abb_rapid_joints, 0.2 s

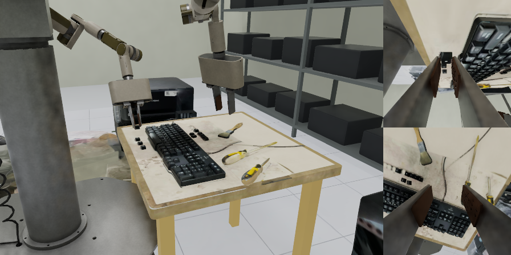R joints -15 77 -81 -113 -76 -131, 554 -96 153, 20 8 -98, 36 -93 -1, 46. L joints 37 42 -104 102 -43 40, 315 141 55, 1 -53 -85, 100 0 1, 16. Camera 112 -884 421, 36 87 -35, 92 -38 0
T_ROB_R: MoveAbsJ [-14.9,76.9,-80.9,-112.9,-76.2,-130.5], vmax, fine, tool0;
T_ROB_R: g_MoveTo 45.8;
T_ROB_L: MoveAbsJ [37.4,42.1,-104.5,101.6,-43.1,39.9], vmax, fine, tool0;
T_ROB_L: g_MoveTo 16.4;

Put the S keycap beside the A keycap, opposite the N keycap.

T_ROB_R: g_MoveTo 45.3;
T_ROB_L: MoveAbsJ [40.8,42.6,-102.5,103.3,-41.1,41.3], vmax, fine, tool0;
T_ROB_L: g_MoveTo 12.5;
